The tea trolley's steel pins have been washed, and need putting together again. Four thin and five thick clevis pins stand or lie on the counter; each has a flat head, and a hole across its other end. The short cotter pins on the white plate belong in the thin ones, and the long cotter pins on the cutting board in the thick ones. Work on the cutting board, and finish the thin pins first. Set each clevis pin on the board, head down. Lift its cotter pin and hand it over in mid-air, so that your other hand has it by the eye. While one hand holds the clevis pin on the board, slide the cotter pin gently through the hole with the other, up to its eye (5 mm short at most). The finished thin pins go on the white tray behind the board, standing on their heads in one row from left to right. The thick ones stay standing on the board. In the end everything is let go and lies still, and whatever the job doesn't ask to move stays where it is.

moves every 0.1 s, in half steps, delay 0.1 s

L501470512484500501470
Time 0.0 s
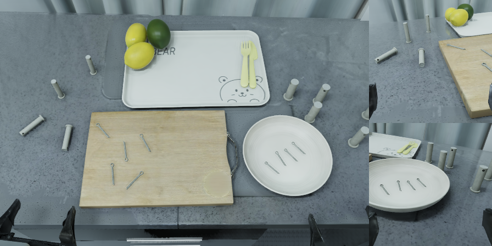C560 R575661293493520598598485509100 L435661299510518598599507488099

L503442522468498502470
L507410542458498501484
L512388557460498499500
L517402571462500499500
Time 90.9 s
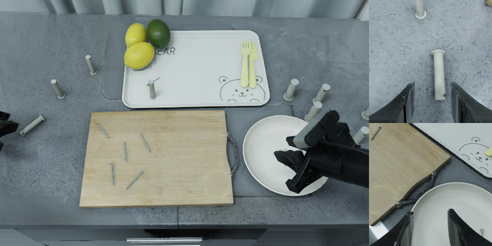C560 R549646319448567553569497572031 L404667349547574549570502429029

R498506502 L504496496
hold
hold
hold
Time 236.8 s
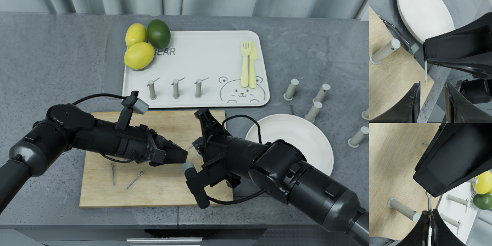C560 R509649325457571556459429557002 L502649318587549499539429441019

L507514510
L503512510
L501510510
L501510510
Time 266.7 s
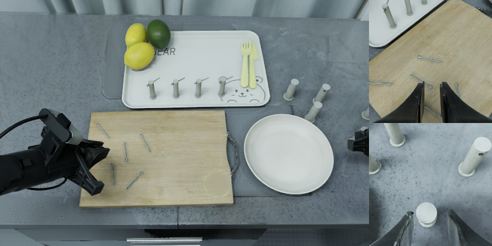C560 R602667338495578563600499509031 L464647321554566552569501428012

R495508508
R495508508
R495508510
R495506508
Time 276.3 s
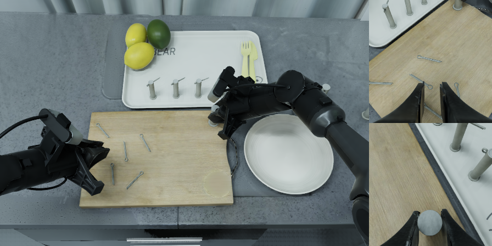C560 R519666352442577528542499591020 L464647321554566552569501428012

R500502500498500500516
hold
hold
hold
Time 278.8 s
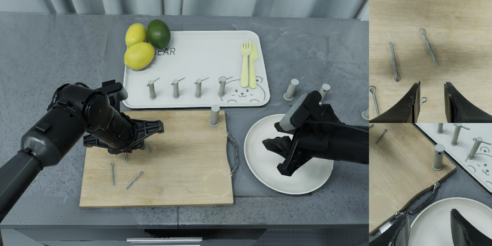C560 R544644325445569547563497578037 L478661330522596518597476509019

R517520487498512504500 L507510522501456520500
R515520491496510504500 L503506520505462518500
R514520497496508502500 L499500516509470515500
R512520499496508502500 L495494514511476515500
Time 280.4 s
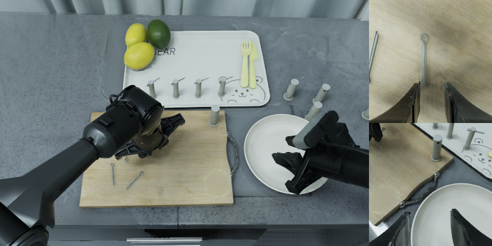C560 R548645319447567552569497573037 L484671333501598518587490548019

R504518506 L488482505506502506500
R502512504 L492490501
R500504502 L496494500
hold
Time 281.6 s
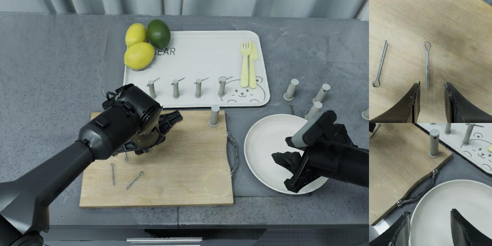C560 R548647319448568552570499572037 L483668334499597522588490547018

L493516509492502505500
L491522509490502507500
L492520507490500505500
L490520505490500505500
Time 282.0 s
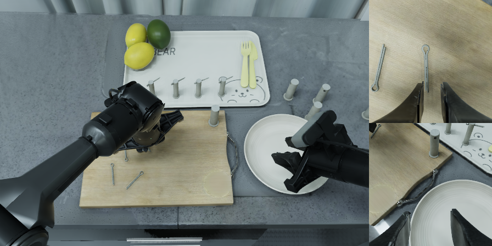C560 R548647319448568552570499572037 L482669335497598520589493545013

L490520507490500505500
L488522507488500505500
L490522505490498503500
L492522501492498503500
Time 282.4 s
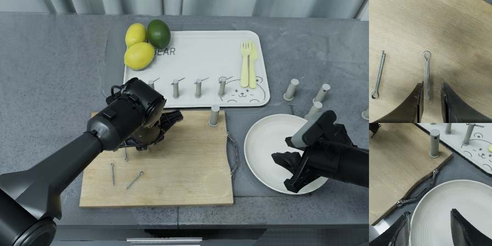C560 R548647319448568552570499572037 L482671336495598517590497544013

L494520498
L496520498
L496520498
L496524498
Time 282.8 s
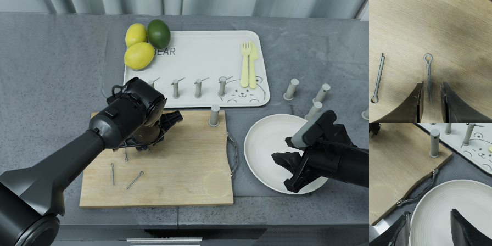C560 R548647319448568552570499572037 L481672337494599516590498544013

L494522498
L496518498
L496514498
L496514498
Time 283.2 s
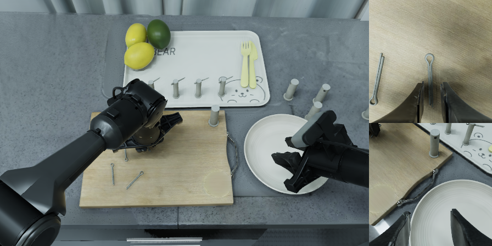C560 R548647319448568552570499572037 L481674336494599515590499544013

L496514498
L496512500
L496510500
L496508500
L500500500500500500500
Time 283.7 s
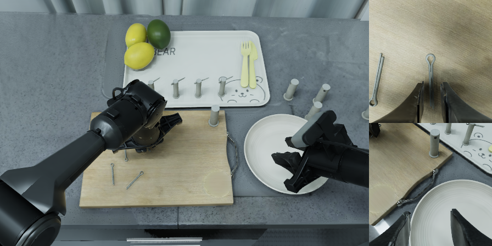C560 R548647319448568552570499572037 L481674336494599514589499545013

hold
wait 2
L500500500500500500487
L500500500500500500487
hold
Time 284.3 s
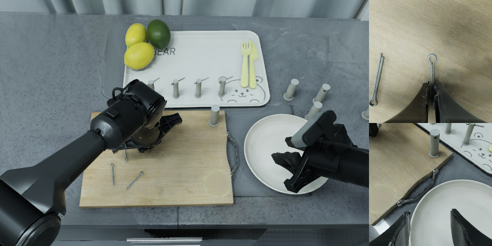C560 R548647319448568552570499572037 L481674336494599514589499545003

hold
hold
R492490503496500506482 L506484504502508498498
R484480503493500511482 L513470507506516496498
R476478504489500515489 L518462507508530493498
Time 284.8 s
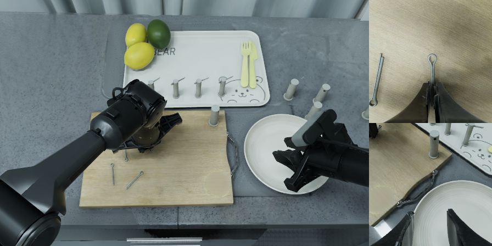C560 R548646320447568552570500572025 L481674336494599515590499543003

R472482500485500519500 L524460504509540491498
R470486500483500519500 L526460502509546491498
R468486500483498519500 L526462502511548491498
R466486500483498519500 L526466500512550493498
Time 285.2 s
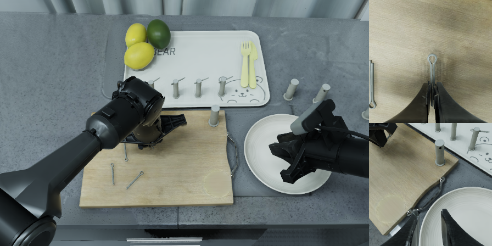C560 R545643321443567547570510571019 L484670337500598517597496524003

R466488498483498521500 L526468498514550493498
R466488496483498521500 L526470496514550493498
R464486496483498521500 L526470496514550493498
R464486496483498519500 L528470496516550495498
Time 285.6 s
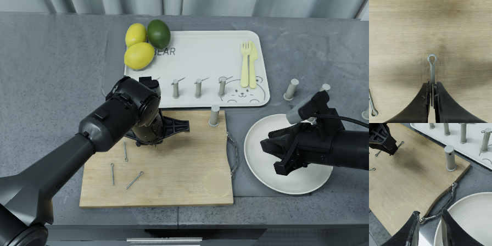C560 R540642322437565542569522569019 L486667336507598521600493497003

R464486496483496519500 L528470496516550495498
R464486494483496519500 L526470496518548495498
R463486492483496519500 L530468496518550493498
R461486493483496519500 L530468496518550493498
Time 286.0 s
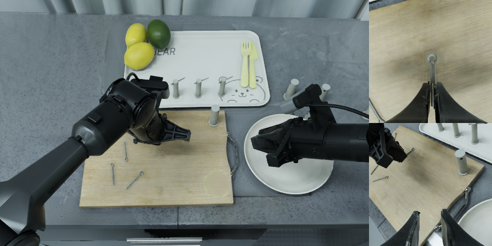C560 R535641322432563537567533566019 L488665336513596524595495470003

R461486493481494519500 L532468496520550493498
R461486491481494521500 L530468496520548495498
R459484489481494521500 L530466496522548495498
R459484487481494519500 L530466496522548495498
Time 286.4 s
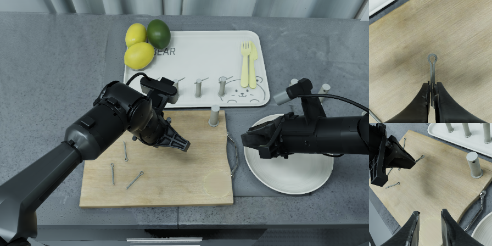C560 R531640323427561531564544563019 L490662335519595526584498445003

R459484487481494519500 L532466494524548492498
R459484485483492519500 L532466494524548492498
R459484485483492519500 L534464496526546492498
R461484483485492517500 L532464496526546494498
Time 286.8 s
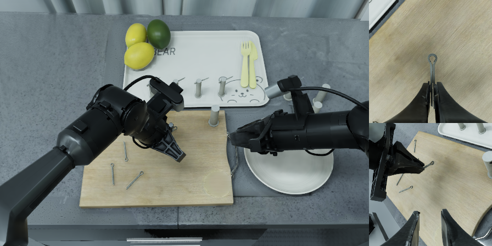C560 R525640323422558525560554559019 L492660334526593528566504425003

R463484482485492517500 L532464496528546494498
R465484482487492515500 L534464496528546494498
R467484480489492515500 L534462496528544494498
R469486480489492513500 L534462496530544494498
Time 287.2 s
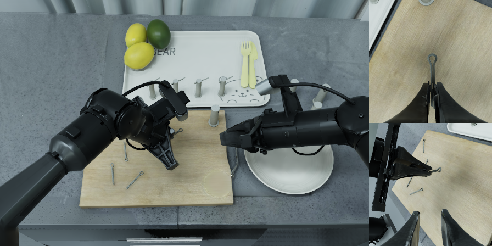C560 R521640323419555520556562555019 L494657332531590530545514412003

R471486480491492513500 L532462496530544494498
R475486480493492511500 L532462496530542494498
R477484479495492510500 L532460496530542494498
R479484479495492510500 L532460496532542494498
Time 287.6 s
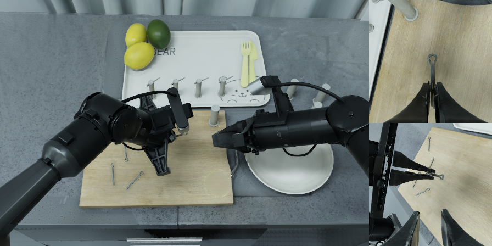C560 R517641323418554517554566553019 L496654331537587532521526406003

R479484479495492510500 L532460496532542494498
R481484479497492508500 L532460496534540494498
R481484479497492508500 L532458496534540494498
R483484479497492508500 L530458498534538494498
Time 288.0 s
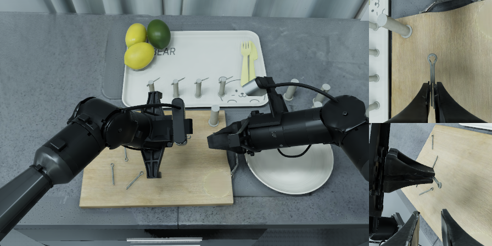C560 R515641322417553515552567552019 L497652330543584534497539408003

R485484481497494508500 L530458498536538494498
R485484481499494508500 L530458498536536496498
R485484481499494508500 L528458498536536496498
R489484483498494506500 L528458498536534496498
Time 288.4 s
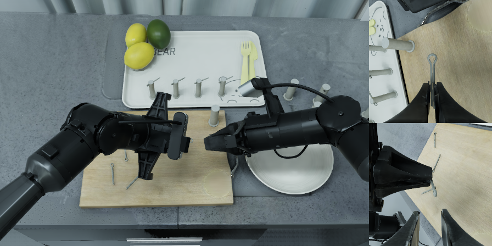C560 R514642321416553513551568552019 L499649328548580537475553419003

R491484485500496506500 L526458498536534494498
R493482486500496506500 L526464500526522492498
R495484486500496506500 L524464500526520492498
R495482486500496506500 L524464502526520492498
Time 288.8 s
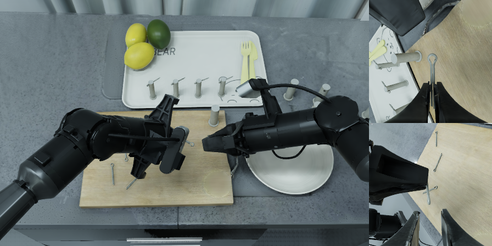C560 R513642321416553512551569552019 L500646327552576538458562434003

R495484486500496506500 L524464502526520492498
R497486486500496504500 L524464502524518492498
R497490488 L522468505517508489498
R499494492 L520472505511502487498
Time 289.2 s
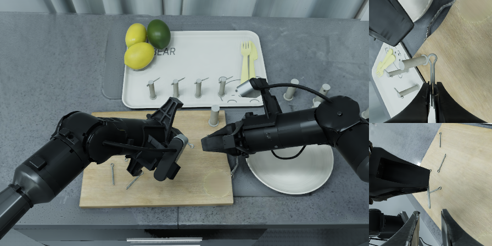C560 R512640320415551511549570552019 L500644326555574540448567446003

R500498496 L520474507507498486498
L520474507505498486498
L520474507503498486498
L520474507503496486498
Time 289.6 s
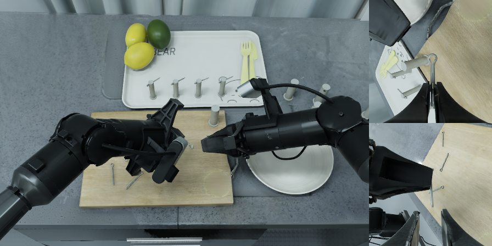C560 R512640320415551511548570552019 L500644326555573540448568449003

L516478507503496488498
L513482507503498492498
L506488506502498494498
L504492502
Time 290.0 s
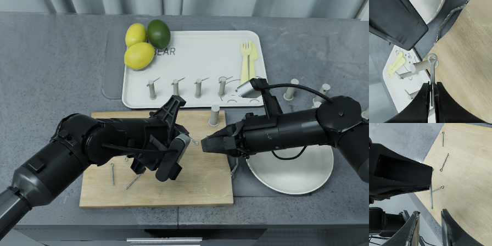C560 R512640320415551511548570552019 L502642327558570542451571449003

hold
hold
hold
hold
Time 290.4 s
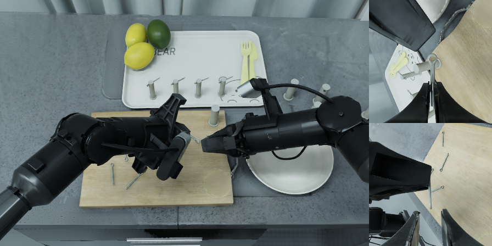C560 R512640320415551511548570552019 L503641327559569542453572449003

hold
R494504500500498502500
R490508501
R486510501502498502500
R484516503
R484518507
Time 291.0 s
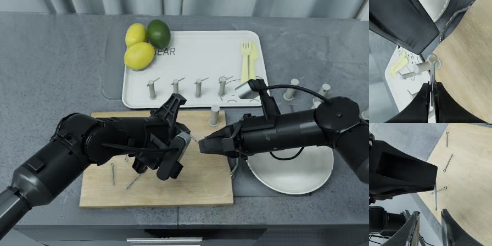C560 R511639319414550510546570555019 L503641327559569542453572449003

R489518509
R495516510
R499514510
R499512508
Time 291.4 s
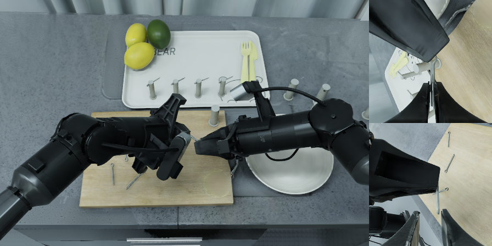C560 R509640319414549510546570555019 L503641327559569542453572449003

R499512508
R499512508
R500510506
R500506504
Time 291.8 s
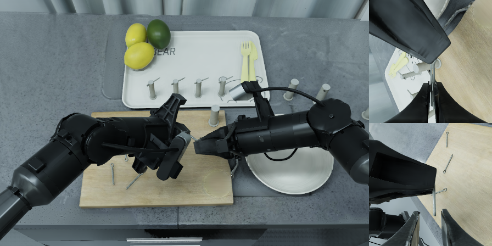C560 R509641319414550510547570554019 L503641327559569542453572449003

hold
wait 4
R496500502
hold
hold
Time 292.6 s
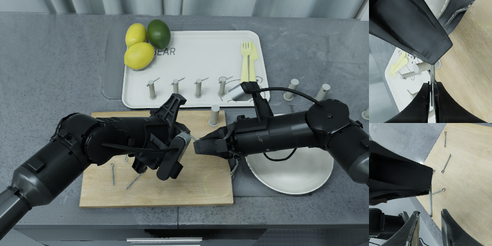C560 R509642320414550510547570554019 L503641327559569542453572449003

R500496502
R500496502
R500496502
R500496502
R500496502
R500496502
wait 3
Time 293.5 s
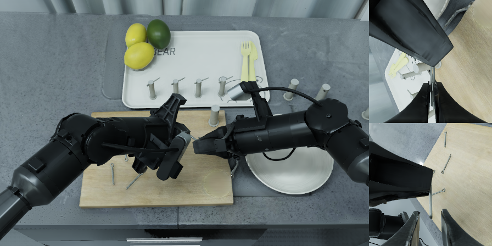C560 R508642320414550510547570554019 L503641327559569542453572449003

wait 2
R500500500500500500481
R500500500500500500481
R500500500500500500493
hold
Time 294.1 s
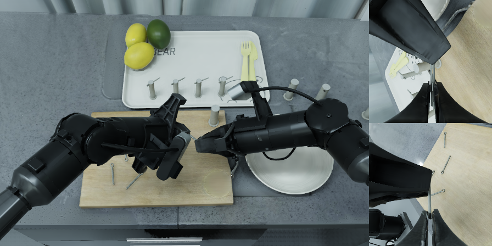C560 R509642320414550511547570554003 L503641327559569542453572449003

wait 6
L500502500500500500514
L500502500500500500512
L500502500500500500508
hold
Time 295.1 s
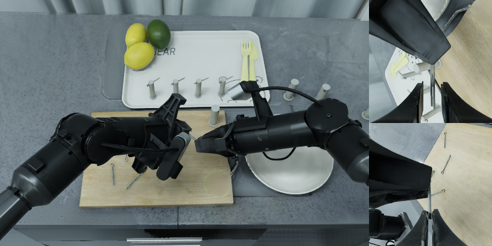C560 R509642320414550511547570554003 L503641327559569542453572449014

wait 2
L487486491496498498500
L477470483494498496500
L487480487481492487500
L504494498470486478500
R519510509510502493498 L518514507464482474518
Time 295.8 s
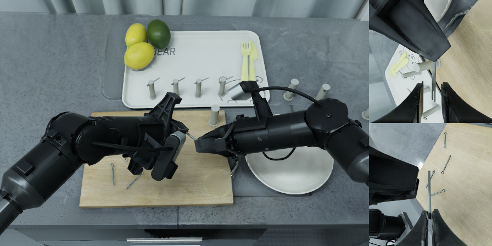C560 R508642320414550511547570554003 L502638325561568540456571446014

R535522520519504485498 L525524514460480473518
R548532529527506478498 L527530518458480473509
R554540533530508474498 L526528522458478471500
R554542533530508472498 L526526526460476471500
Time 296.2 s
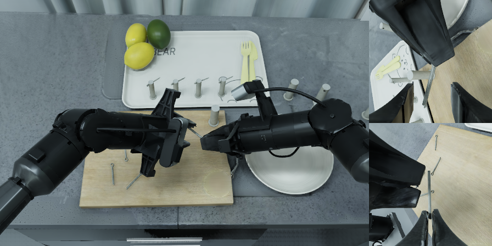C560 R512644323417554516551562559003 L505642327566567534472564428031

R556544532530506472498 L524524528460476471500
R556542532530506470498 L522524531462476470500
R558542532530506470498 L520524531462474470500
R558540532530504468498 L518522531462474470500
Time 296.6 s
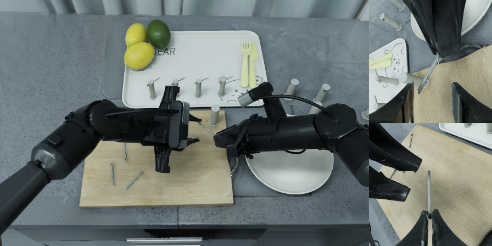C560 R519650327425561525559545567003 L509647332571563530491551415031

R558538532532504468498 L516524531460474469500
R558536532530504466498 L512526531460474469500
R558534530530504468498 L512526531460474471500
R552530529526504470498 L510528531462474470500
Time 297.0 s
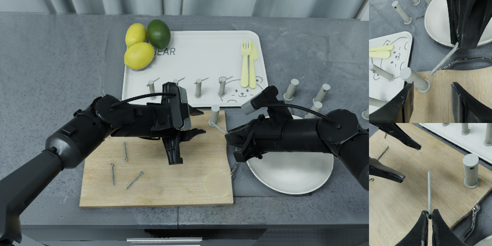C560 R526655331433566534564527572003 L511652338575558531512535407031

R548526527522502472498 L508528530464474472500
R538518522517502479498 L505516518472482478500
R533518518515502481498 L505512512477488479500
R531518518513504481498 L504508506479490481500
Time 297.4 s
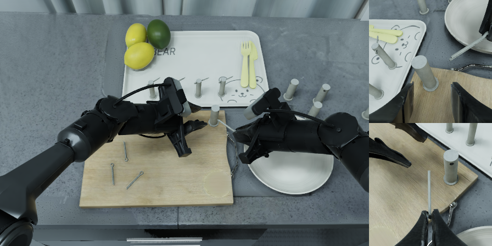C560 R530658334439569540565513575003 L512658345575555536530519407031

R531520518513504483498 L506506502481494483500
R527518516511504483498 L506504500483496485500
R525518516509504485498 L506502498485498485500
R523518517509504485498 L508498495487498485500
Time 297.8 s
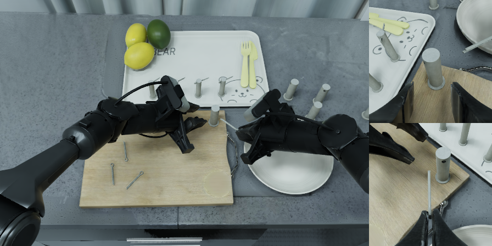C560 R532659336443569543565507575003 L512662348575555537538510408031

R521518515507502487498 L507492491491502487500
R517520515507502487498 L509494491493504488500
R515522515505502488498 L511496489493504490500
R515518513505504490498 L511494487493506490500
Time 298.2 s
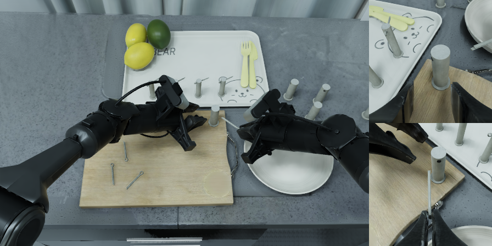C560 R532660337444570545565504576003 L512664350575554539543505410031

R515516511503504490498 L511488483495508490500
R515512509503504490498 L513482479497510490500
R515512509503504492498 L511480479497512490500
R515512509503504492498 L511480479497512492500
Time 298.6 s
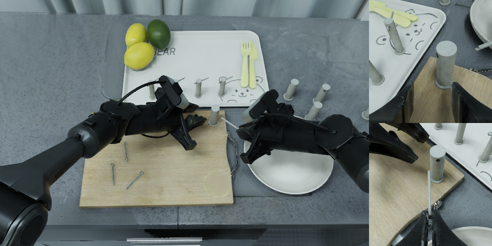C560 R532661337445570545565503576003 L512665351574554540545504411031

R515510509503504492498 L511480477497512492500
R513510507504504494498 L511482479497510492500
R508508503 L509482483500510494500
R504504502 L507484487500506494500
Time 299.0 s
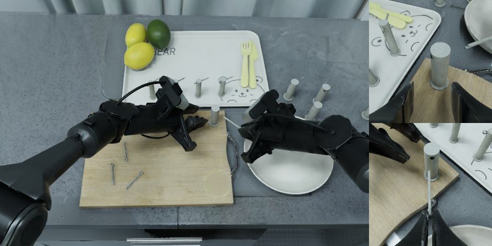C560 R534662338447571547566499575003 L512664350576554537543502410031

L503488492
L502494496
hold
hold
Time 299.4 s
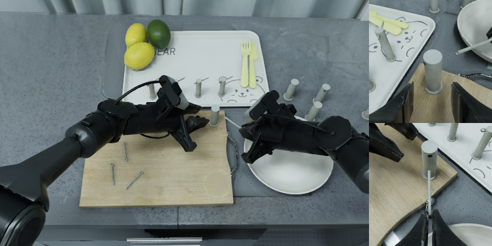C560 R534662338448571547566499575003 L513662349578552535541501409031

hold
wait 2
R498500502500498500498 L513514507
R496498504 L521524511
R496498506 L523526511
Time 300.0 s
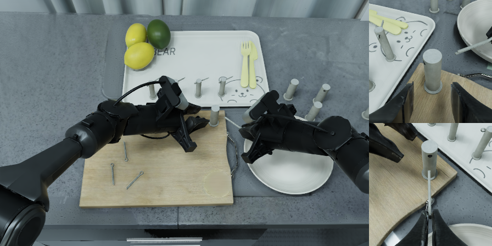C560 R534662338448571547566499575003 L513663349578551535541501409031

R494494506 L523526513
R493490509500496500498 L525522512
R493488509 L523520511
R493490509 L521518509
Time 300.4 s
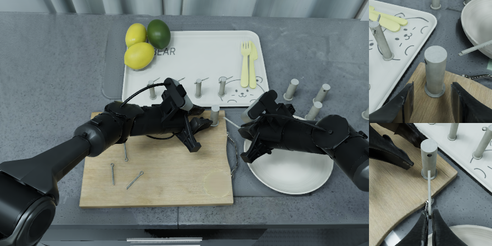C560 R534663339448572547566499575003 L516667350578552535541500409031

R492490505 L521516509
R492490505 L521514509
R490490505 L520514507
R490490507500496500498 L520514505
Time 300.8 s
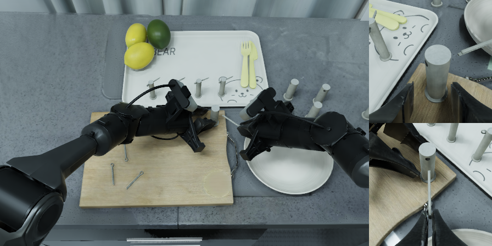C560 R533663340448572546566498575003 L518670352578552536542500409031

R492490505 L516508503
R494490502 L512504503
R496490500 L510500501
R496490500 L510500501
